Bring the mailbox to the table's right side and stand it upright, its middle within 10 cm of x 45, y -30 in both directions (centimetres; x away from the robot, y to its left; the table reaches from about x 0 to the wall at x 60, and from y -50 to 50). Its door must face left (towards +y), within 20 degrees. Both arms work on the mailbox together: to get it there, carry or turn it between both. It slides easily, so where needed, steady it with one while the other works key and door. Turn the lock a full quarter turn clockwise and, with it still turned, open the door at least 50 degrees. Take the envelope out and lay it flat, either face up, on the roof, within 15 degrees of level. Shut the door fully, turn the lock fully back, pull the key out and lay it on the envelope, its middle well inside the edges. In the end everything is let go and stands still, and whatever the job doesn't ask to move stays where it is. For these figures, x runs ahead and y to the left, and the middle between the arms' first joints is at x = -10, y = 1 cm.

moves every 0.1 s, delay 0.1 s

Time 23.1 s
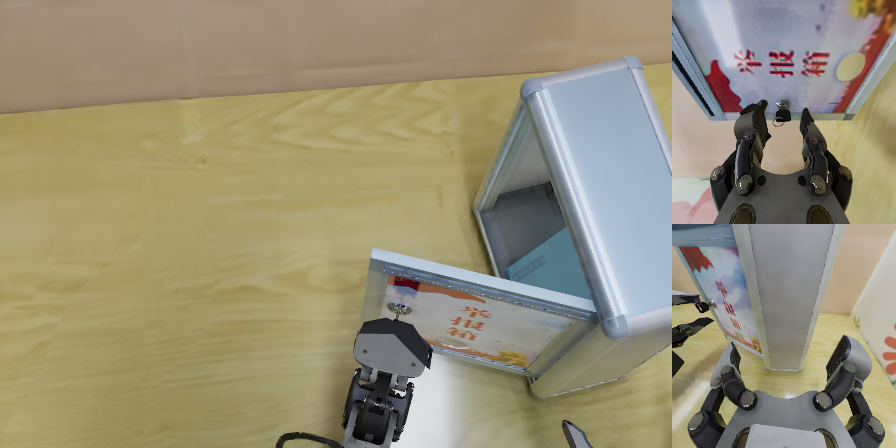C572 R560717288473499596596499527122e584681157 L512720300526504597501600495041e421689229

L472503503500496500500
L466503505500493500500
L470503504500494500500e487501485
L474502502e484500485
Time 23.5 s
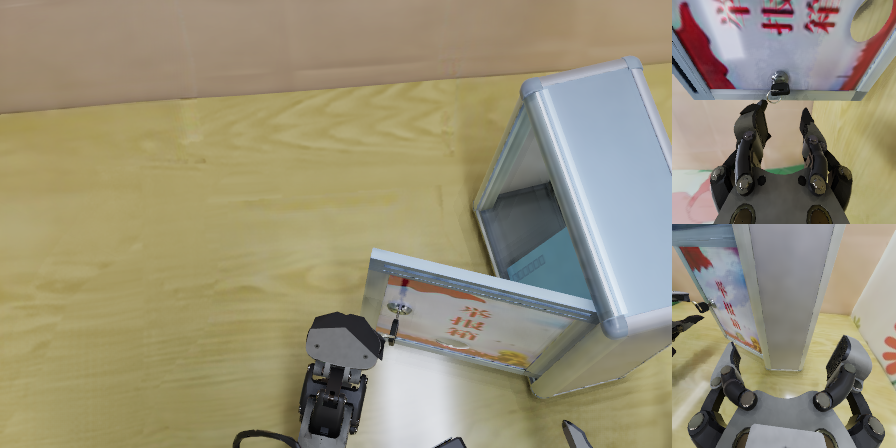C572 R560717288473499596596499527122e584681157 L501720302520504598501600496041e415687228

L474503501
L483502501496499479500
L495501500492498457500
L500501499490498450500
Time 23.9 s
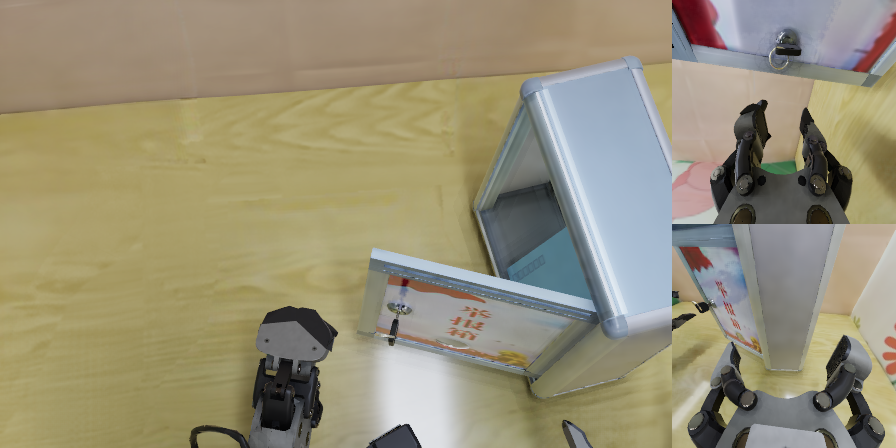C572 R560717288473499596596499527122e584681157 L493721303519503598514599494041e409687224

L500501499490498450500
L500500499491498450530e505511469
L499500499491498450530e510517451
L495502498489496444540e518519439
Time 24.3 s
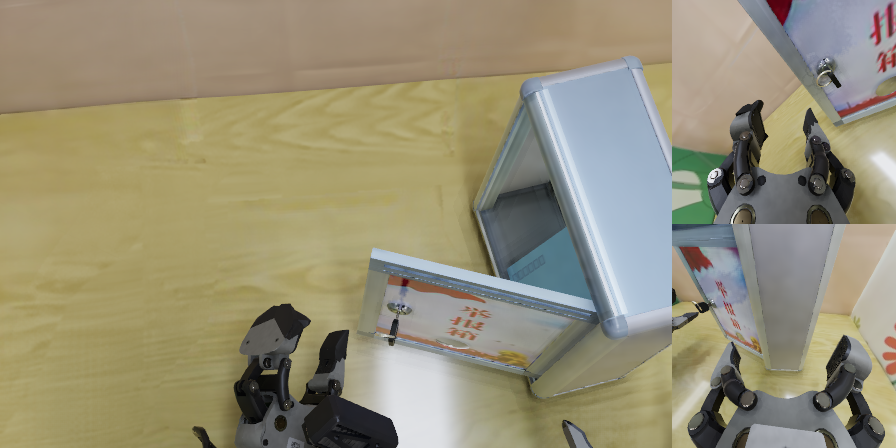C572 R560717288473499596596499527122e584681157 L495720303521504598574565482051e410688219

L493501500488495438540e525517435
L486501505491499454540e512509452
L477502509495502473526e496499473
L475504512498505492512
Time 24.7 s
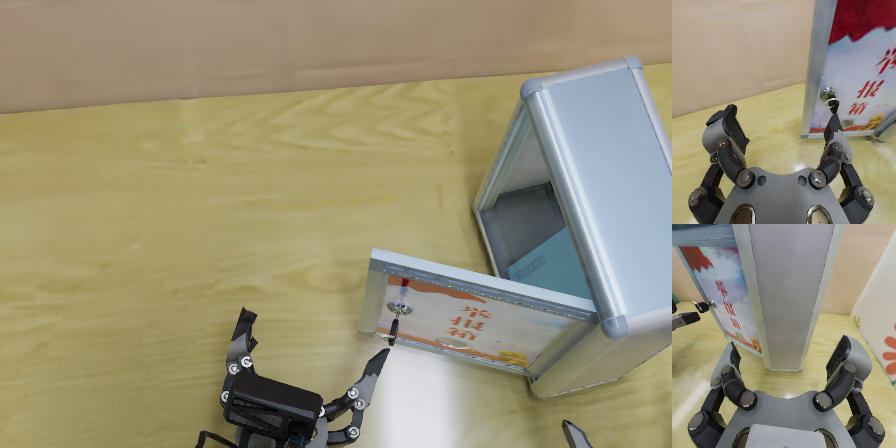C572 R560717288473499596596499527122e584681157 L495720303526504596596504474112e414693201

L484503511499510498500
L487502522500513500500
L489504532500515501500
L490502529500510501500
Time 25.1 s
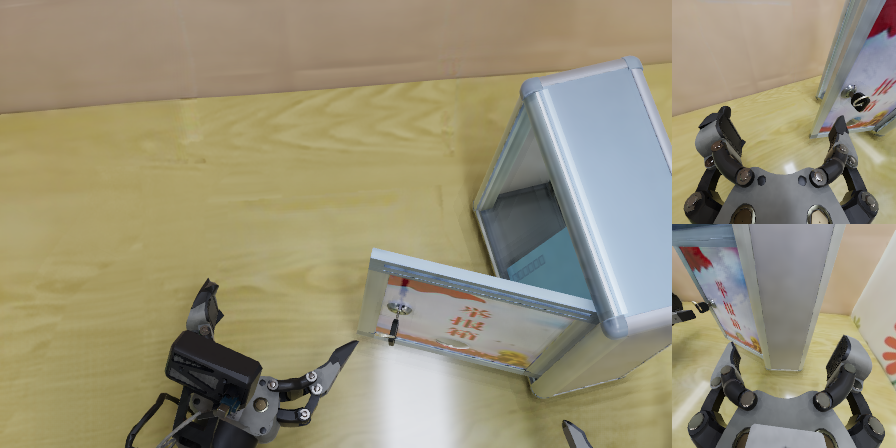C572 R560717288473499596596499527122e584681157 L490722309542505591591498458119e407690203

L497503529500511502500
L507506531499516501500
L502503526500510501500
L511501522500510501500
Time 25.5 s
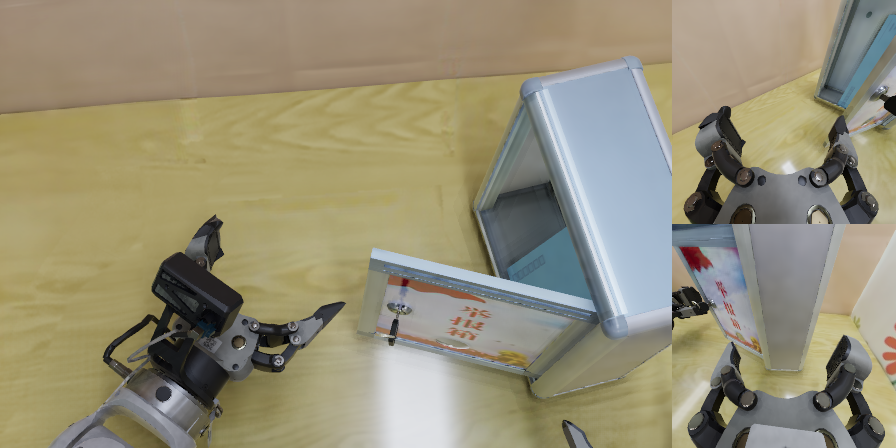C572 R560717288473499596596499527122e584681157 L490724319557507582582499443119e405687213

L525505521498516501500
L516501519499511501500
L519500513500511501500
L531504505499517501500e520498526
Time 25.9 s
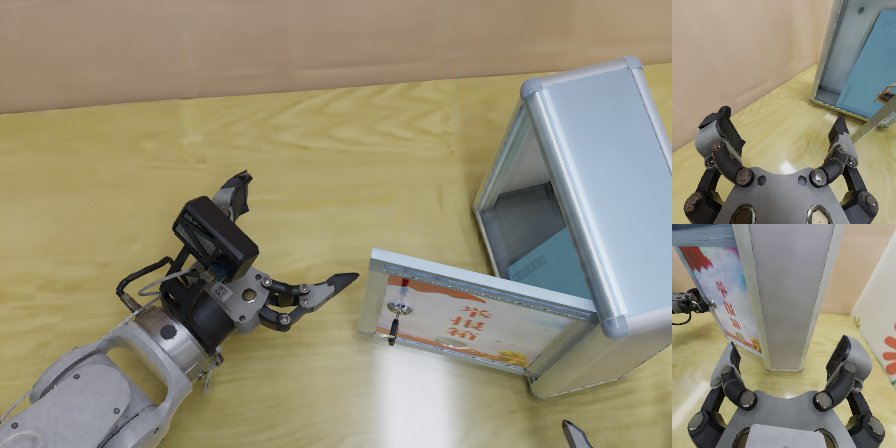C572 R560717288473499596596499527122e584681157 L495725327569509572572500431119e408686224

L529501500499518501500e516496523
L520498493499516501500
L509500478500513502500
L503500467500510502500
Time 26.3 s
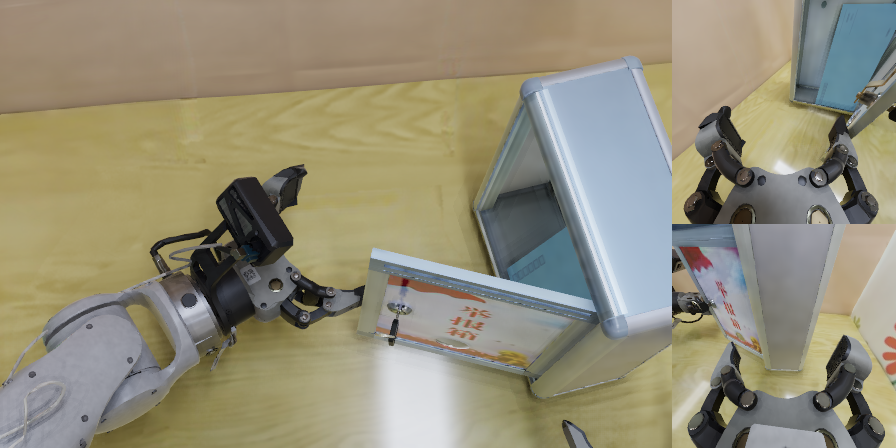C572 R560717288473499596596499527122e584681157 L505726325585511551551499414119e412684232

L501502460499509502500
L503502459498509502500
L504501468499507501500
L508501470499509501500
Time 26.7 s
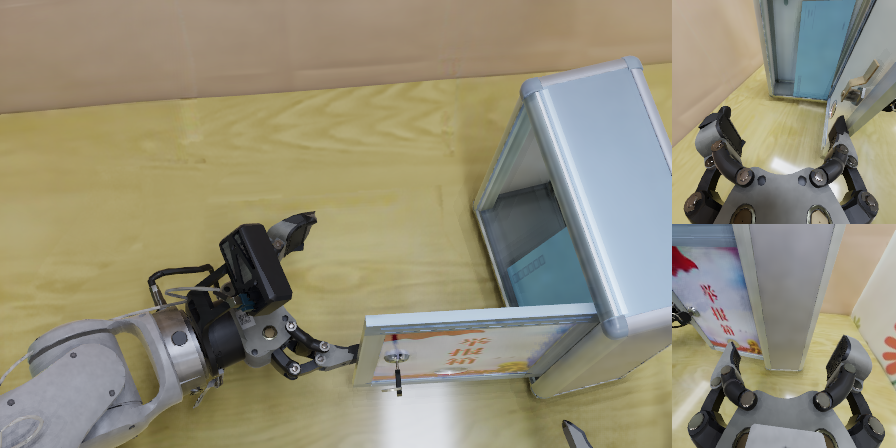C572 R560717288473499596596499527122e584681157 L506726311590514540541500409119e406683229

L514501467499511501500
L522500487498511503500
L529500508497511506500
L526495518499508505500
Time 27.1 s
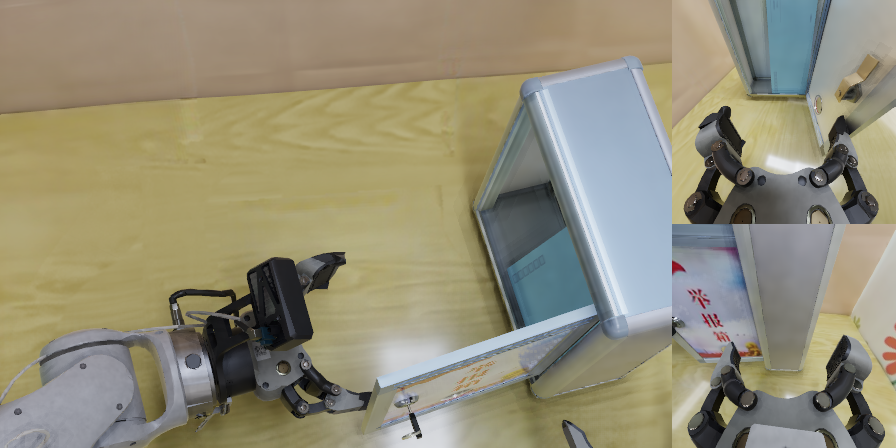C572 R560717288473499596596499527122e584681157 L512727302595519526527498404119e406682230

L528495515499505505500e524501520
L528499511498503505500e524501516
L529495510498503503500
L518497507498502503500
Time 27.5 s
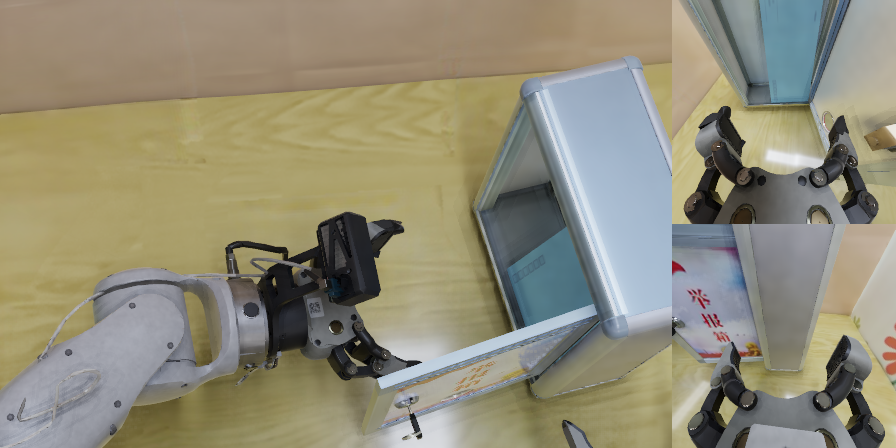C572 R560717288473499596596499527122e584681157 L522727308594527519521498402119e416682238

L515498504499501503500
L514498503499501503500
L515497503
L512498503500500502500
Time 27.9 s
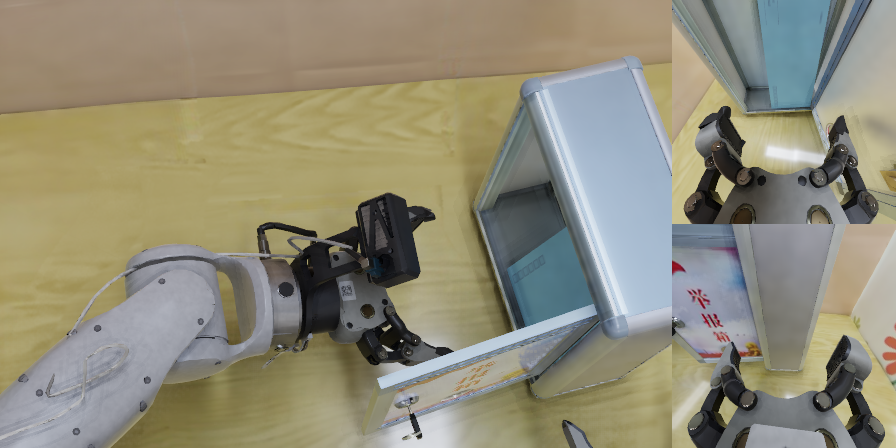C572 R560717288473499596596499527122e584681157 L527726310593531518519497402119e420681242

L510500501
L509498500499501501500
L509498501
L508498502499500501500
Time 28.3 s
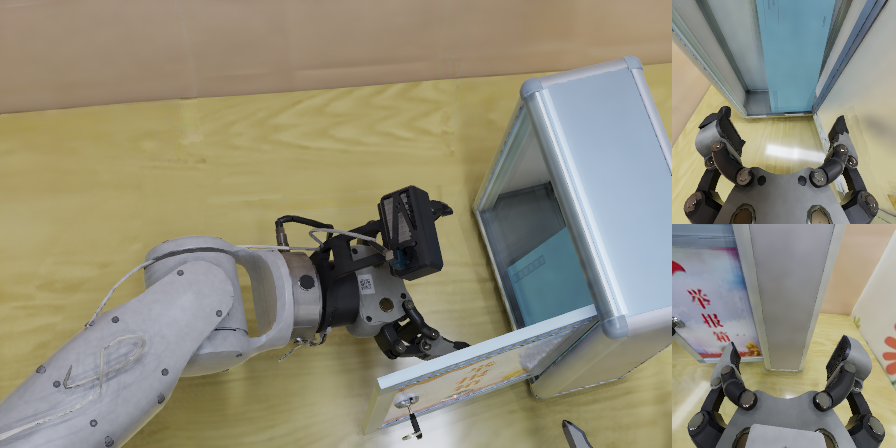C572 R560717288473499596596499527122e584681157 L531726311593533517519497402119e423681243

L508499500499500502500
L506498500
L504497499
L502499499
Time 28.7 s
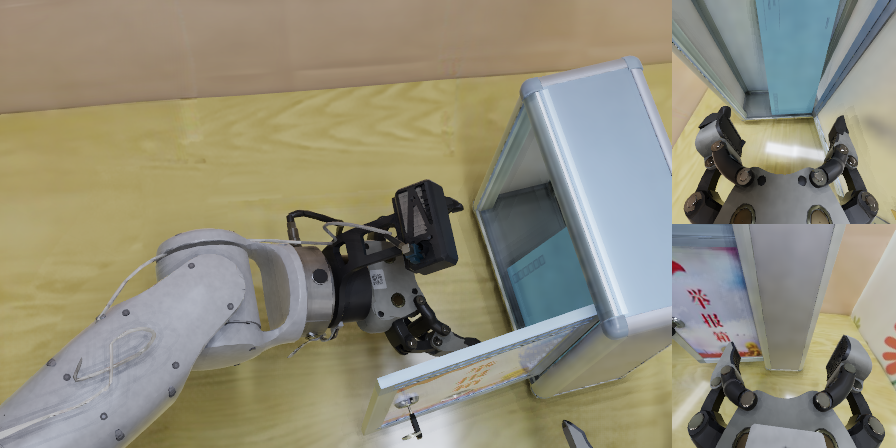C572 R560717288473499596596499527122e584681157 L533726312592536517520497402119e425680244

L502499499
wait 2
L514494503500500501500
L527487506499500503500
L525485505
L524497506501499501500
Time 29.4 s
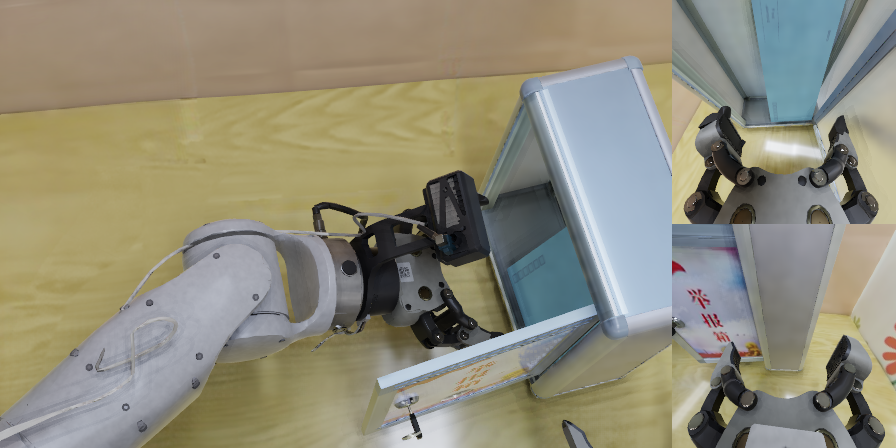C572 R560717288473499596596499527122e584681157 L540723313591538517519497402119e429680246

L526511508
L529510503
L524509502
L519508500
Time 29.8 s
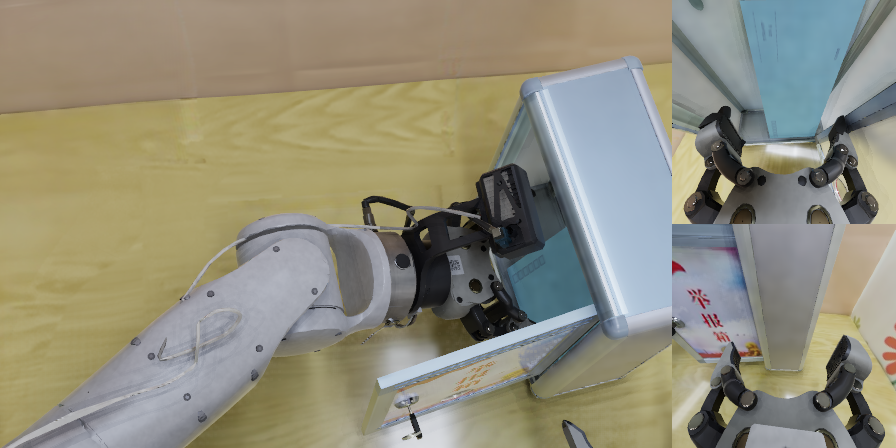C572 R560717288473499596596499527122e584681157 L550725315591538518521497402119e439678249

L518507497
L515505497
L514505497
L513505498501499500500
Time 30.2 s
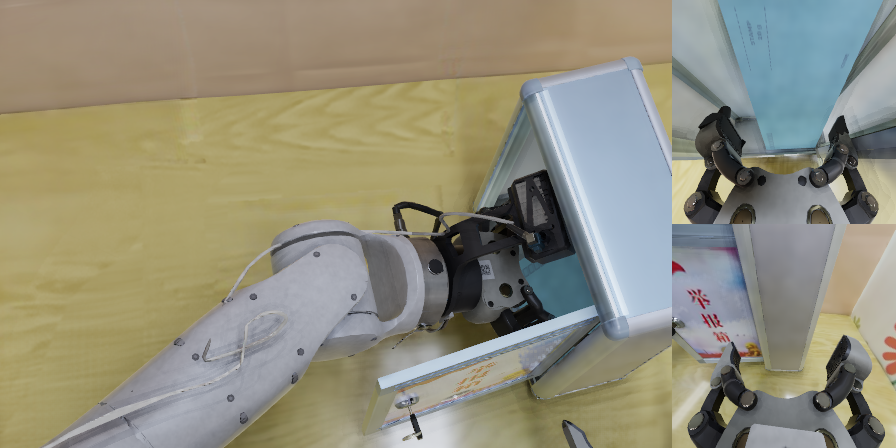C572 R560717288473499596596499527122e584681157 L556728314590539519521497402119e446678249

L512505500
L507504499
L505503500500499500500
L506502500501498500500
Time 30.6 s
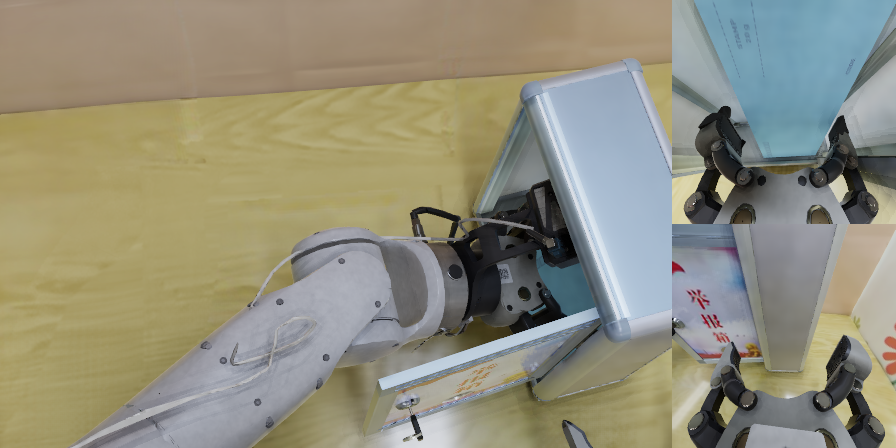C572 R560717288473499596596499527122e584681157 L559729315590538520523498403119e450677249

L505502499
L502502501500499500500
L499502505500498501500
L498500506
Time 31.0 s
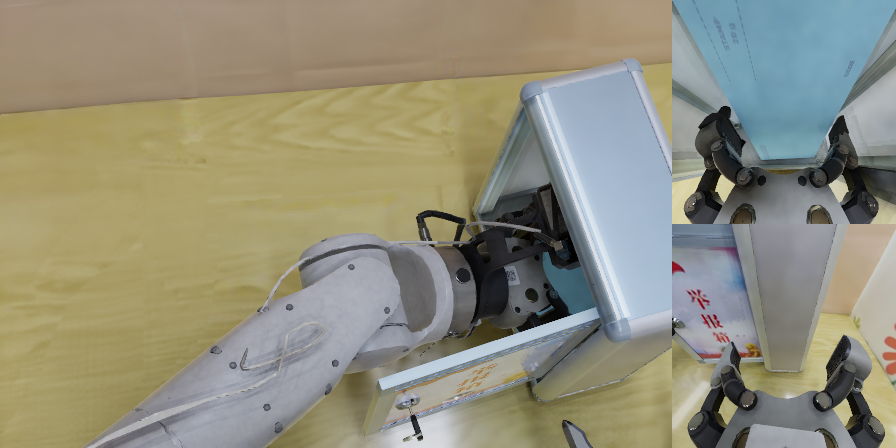C572 R560717288473499596596499527122e584681157 L561730315589538523525499403120e451677249

L498499506
L499499504
hold
hold
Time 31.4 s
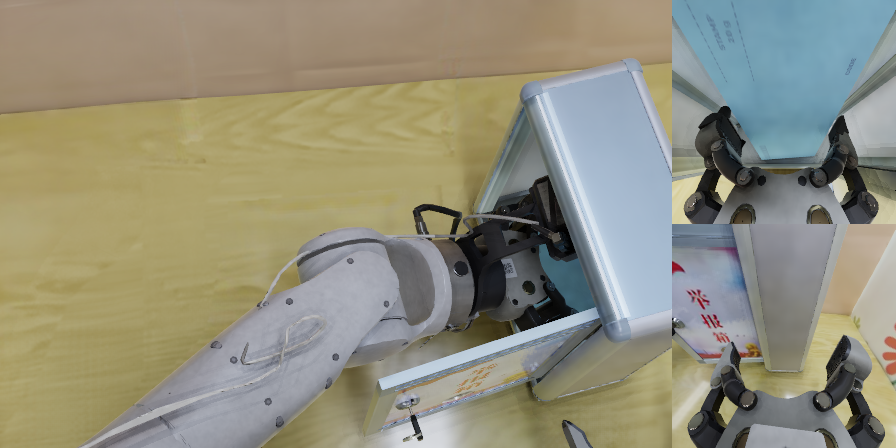C572 R560717288473499596596499527122e584681157 L560730317589539524526499403120e452677249

hold
L500499497501499498500
L500499495502497497500
L499502494502498498500
L501503497
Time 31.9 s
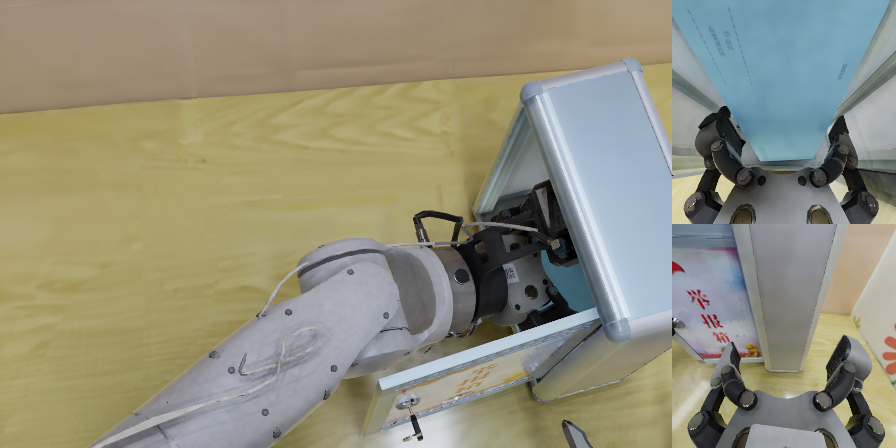C572 R560717288473499596596499527122e584681157 L561729316590536526528500404120e451678248

L502503500
L504503501
L505502501
L503501500500500500491
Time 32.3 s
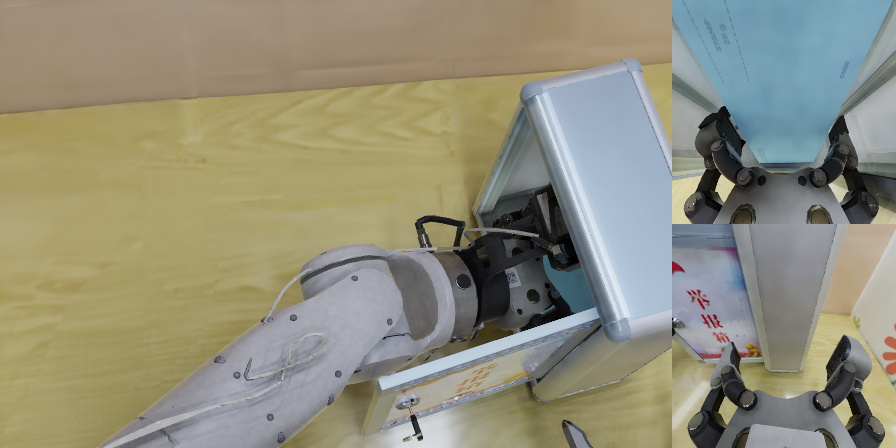C572 R560717288473499596596499527122e584681157 L561730316590535527529501404120e451678248

L501501499500500500491
L500501499500500500492
L500501499500500500493
L500501499500500500493
hold
L500501500500500501504
hold
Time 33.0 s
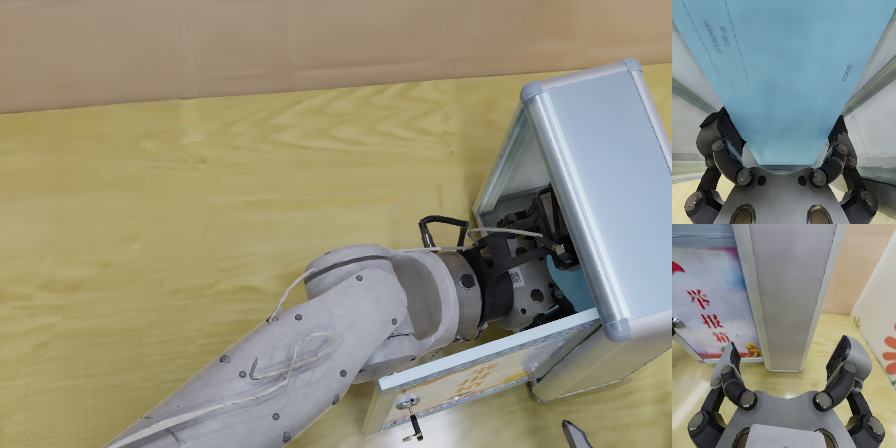C572 R560717288473499596596499527122e584681157 L562730316590535527529501404118e452678248

hold
hold
L499496500
L498492500
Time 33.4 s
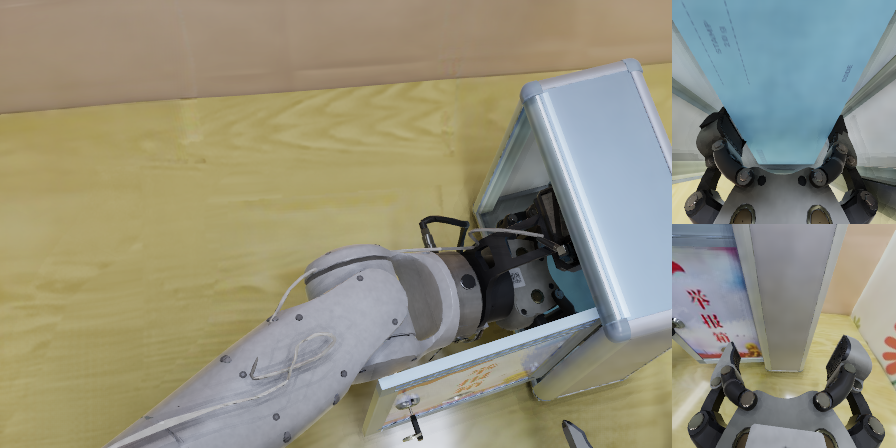C572 R560717288473499596596499527122e584681157 L562730316589536527528501404118e452678248

L494489502
L490489504
L478491502499501499500
L471494499
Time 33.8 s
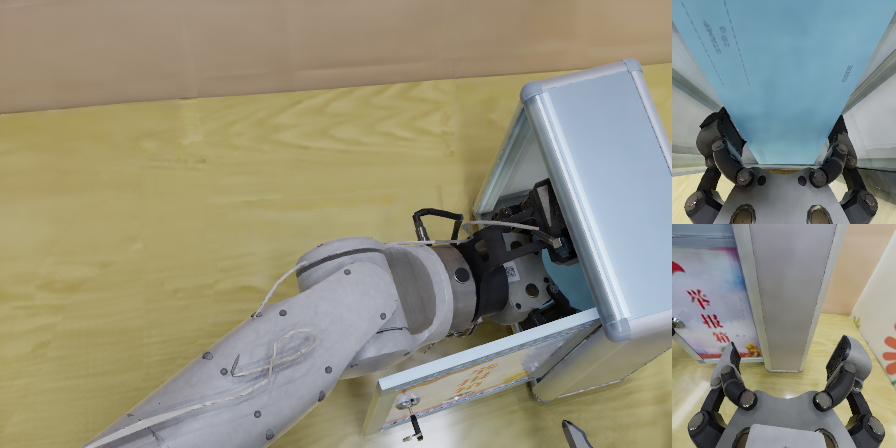C572 R560717288473499596596499527122e584681157 L560727317589536527528501404118e449678248

L470498500499501499500
L477497498
L481497499500501499500
L484498499
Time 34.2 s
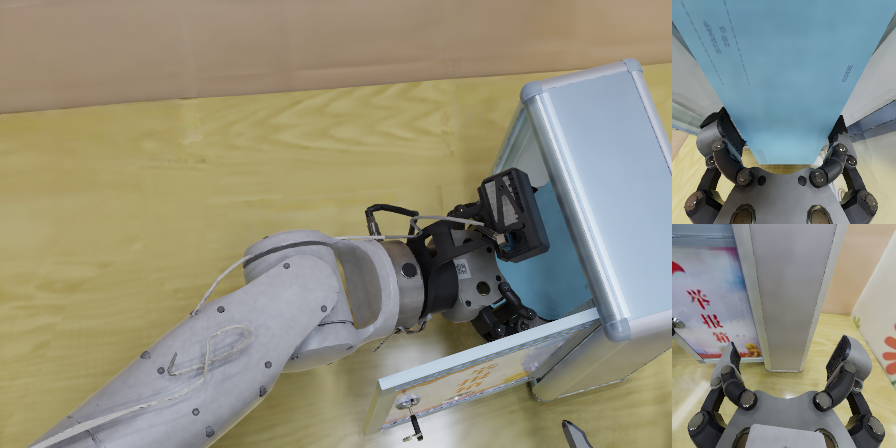C572 R560717288473499596596499527122e584681157 L549725316590535524526500403118e438680247

L488499500500500499500
L491498500
L491499500500501499500
L491499500
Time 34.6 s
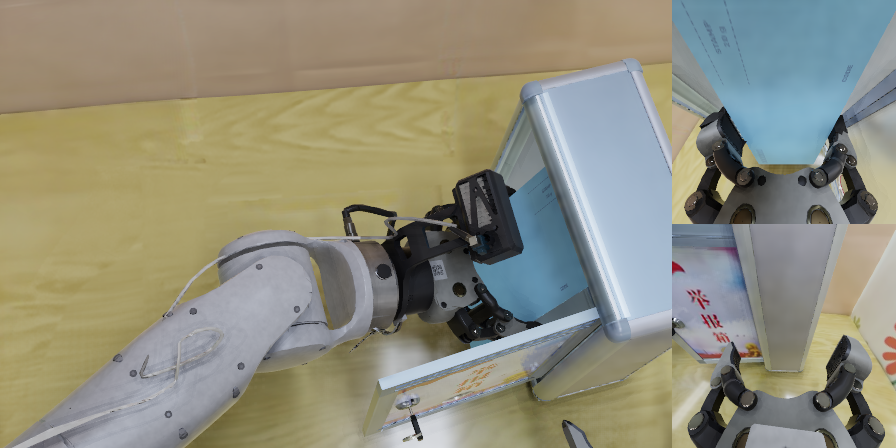C572 R560717288473499596596499527122e584681157 L545724315591534523525500403118e434680246

L491499501
L492498500
L494499500
L497500500
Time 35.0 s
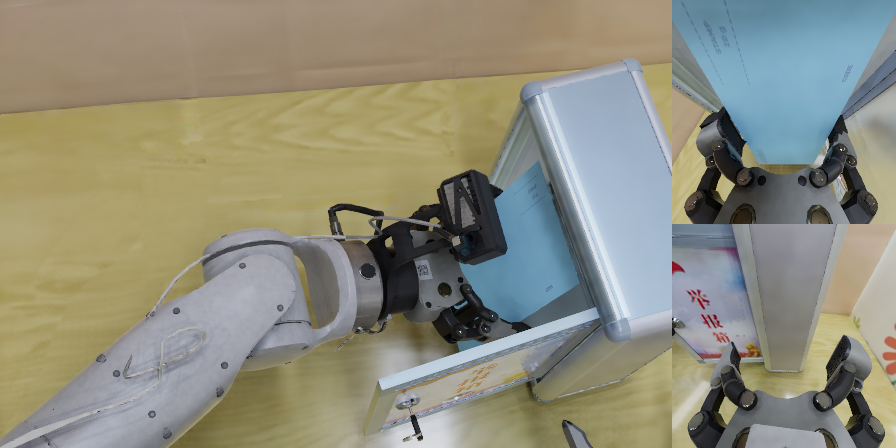C572 R560717288473499596596499527122e584681157 L542724315591534523524500403118e432680246

hold
hold
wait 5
R497501498500500500460 L493497499
R494501497500499500460 L487494498499499501500
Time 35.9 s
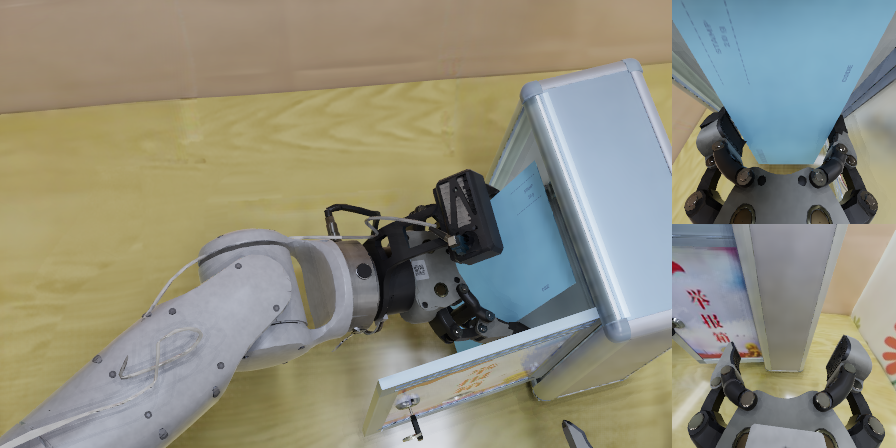C572 R560717288473499596596499527122e584681157 L542724315591534523524500403118e431680246

R490503494500499501460 L477488497499499503500
R487504491500500501460 L472483495499499504500
R489505492499500500460 L477486497500499503500
R489504492499500500460 L482481497499498505500
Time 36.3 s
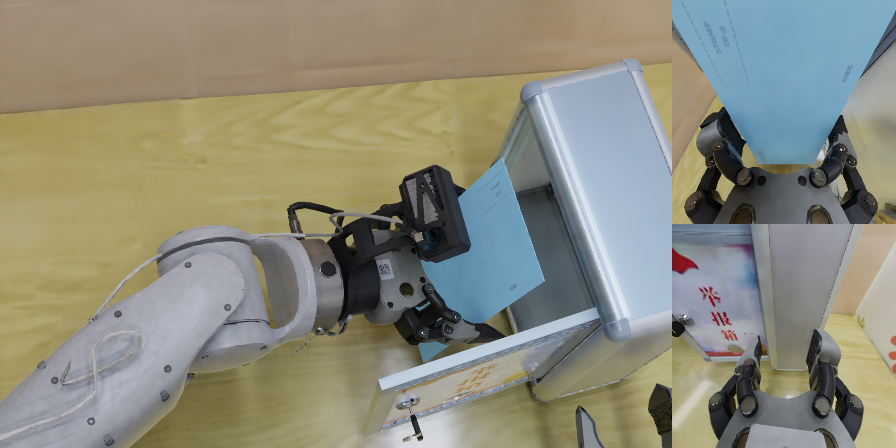C572 R557717286473498596596499527064e583680156 L534720314590538523525499403118e422680244

R487503492500500500460 L483473495498498509500
R487503492500500501465 L486470497499499507500
R487504494500500501481 L492467500499500508500
R486505495 L494466500497499510500
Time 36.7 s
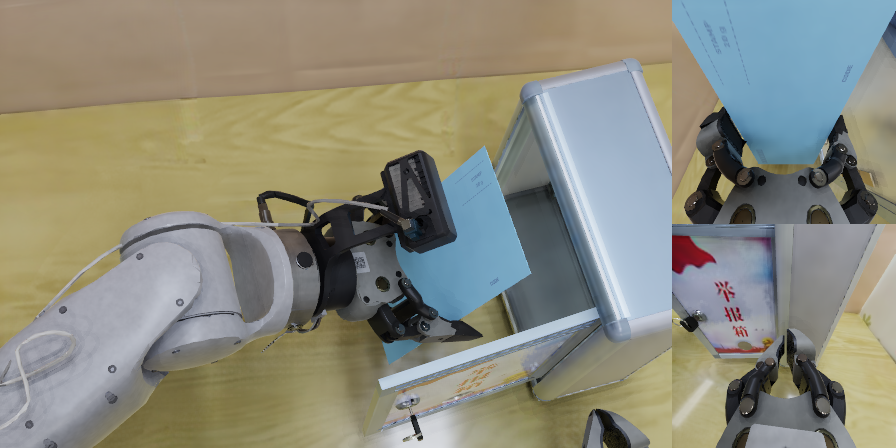C572 R552719283472499596596499528001e581680154 L526711312584549523528498404118e415677244

R485504495 L496458501498499510500e501488514
R483503497 L498459501498499511500e507487517
R481504499500499500500 L503458501498498511500
R482503500 L505461501498499510500
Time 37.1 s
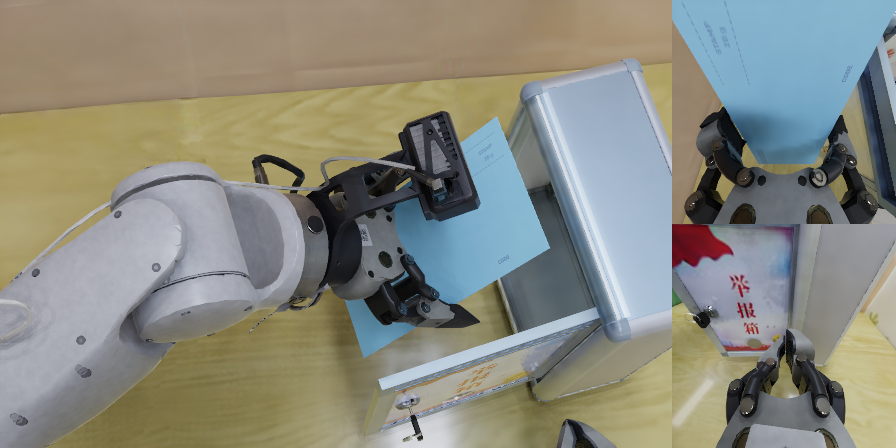C572 R546720282472499596596499528000e578680154 L524698312574564522530498405118e416671249

R482503500 L510464502497498511500
R478505500 L514464504496497513500
R482504500 L515470503498499510500
R482503500 L518473504497498510500
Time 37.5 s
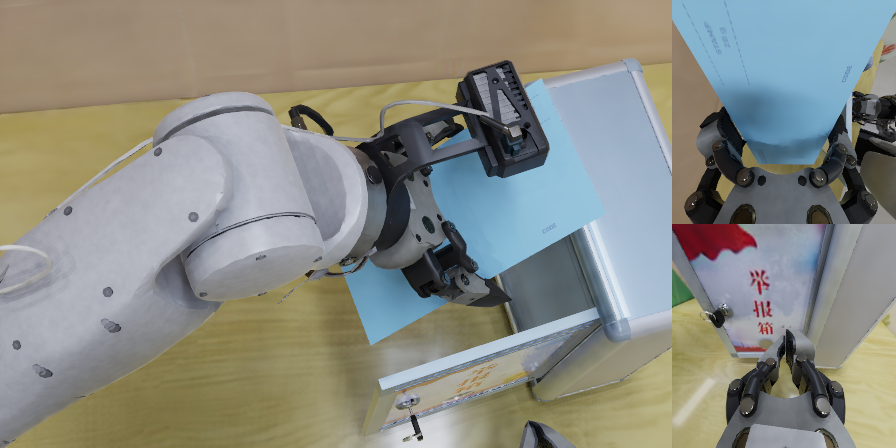C572 R539722282471499596596498529000e575682155 L526686312562576521534498406117e423663258

R480504500 L520475505495496514500
R484503500 L519478503498498509500e525458521
R490502501500499501500 L524489504498497508500e527458516
R492502501 L525499509496495513500
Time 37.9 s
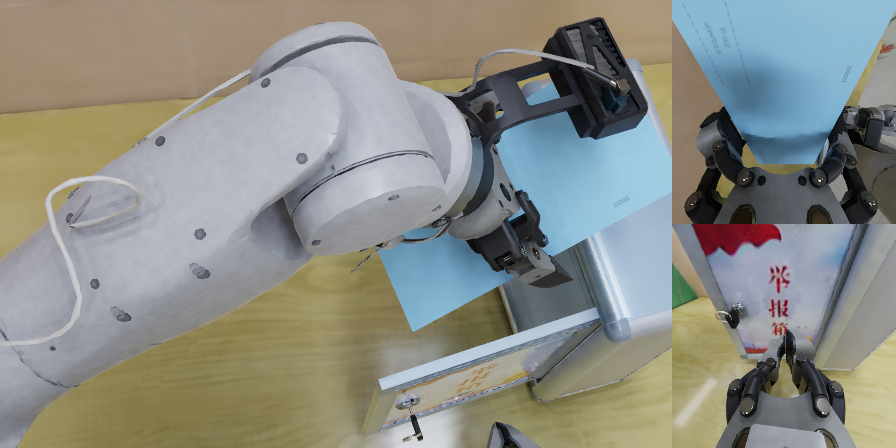C572 R532723282471499596596499529000e572684155 L534676313549585518538498408117e437649267

R493501500 L534503506496496512500
R497500500 L531508506497496508500
L524511505497496507500e536476498
L514506503499498504500e519477500
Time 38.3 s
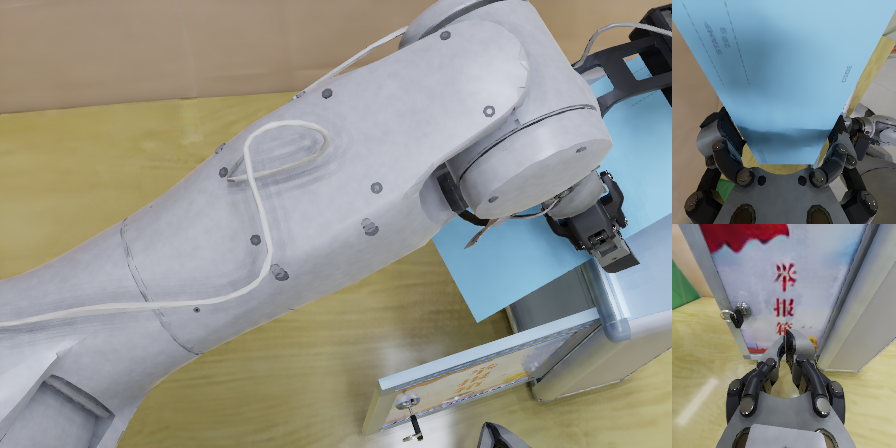C572 R530724282470499595595499530000e571684156 L545679315536592515544498410117e454638269

L509504505501498503500
L508508505500498503500
L511508502499499503500
L509506502e515487496
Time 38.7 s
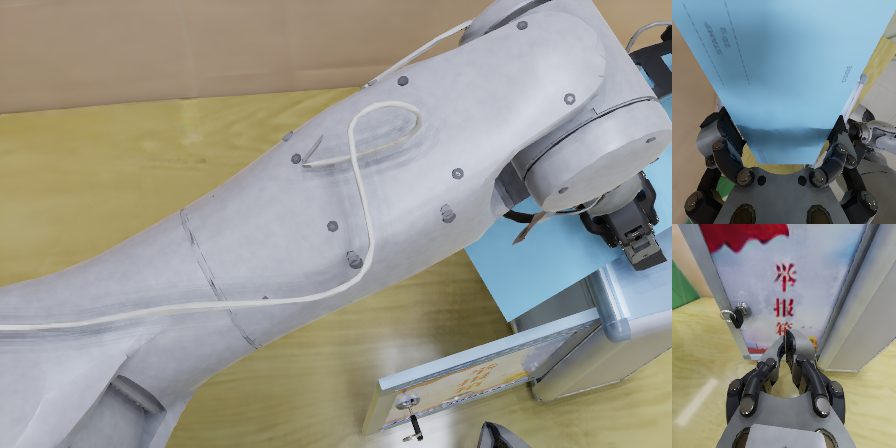C572 R530724282470499595595499530000e571684156 L549681317532594515546499411117e460633268

L505503501e507486499
L500503504
L501505503
L503507501
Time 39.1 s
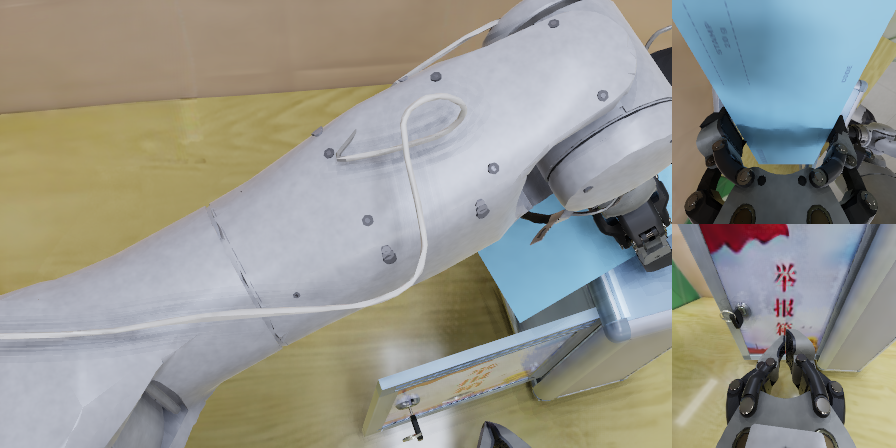C572 R530724282470498595595499530000e571684156 L552683317531594515546499411117e464630267

L503506500
L502505500e504494499
L501505501e503492499
L499502503501499502514
